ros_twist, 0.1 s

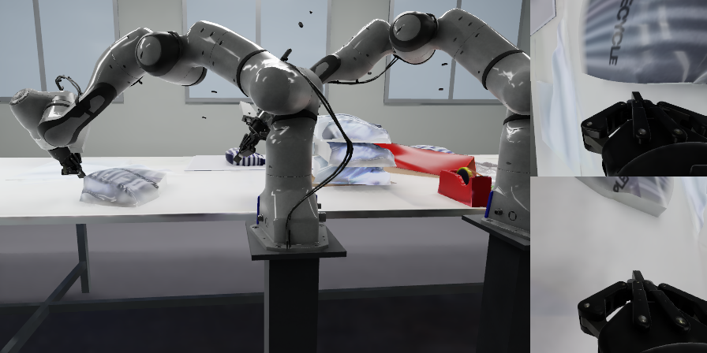R 477 405 120, 24 58 -78, 95 3 31, 0. L 481 940 69, 60 -22 -77, -79 0 -62, 0. Camera -928 453 323, 98 -10 -19, -10 -99 0

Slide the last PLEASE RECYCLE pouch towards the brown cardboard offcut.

right_twist: {linear: {x: 0.004, y: -0.003, z: 0.000}, angular: {x: 0.00, y: 0.00, z: 0.00}}
right_gripper: {position: 0.000}
left_twist: {linear: {x: 0.000, y: -0.065, z: -0.058}, angular: {x: 0.00, y: 0.00, z: 0.00}}
left_gripper: {position: 0.000}
